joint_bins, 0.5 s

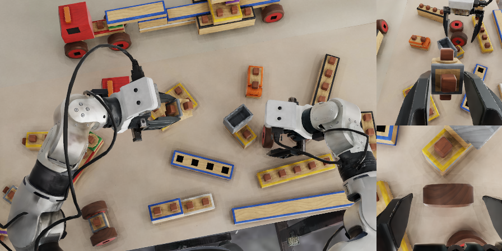R joints -57 -60 47 32 22 8 72, 328 -183 34, 8 49 -87, 98 -19 -1, 75. L joints -74 48 -36 10 -37 37 -62, 347 17 186, 16 -84 -51, -99 -12 -12, 31. Camera 70 17 929, 31 -3 -95, -10 -100 0

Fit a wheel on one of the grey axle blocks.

128 128 128 130 128 127 129 33 128 128 128 128 128 128 128 0
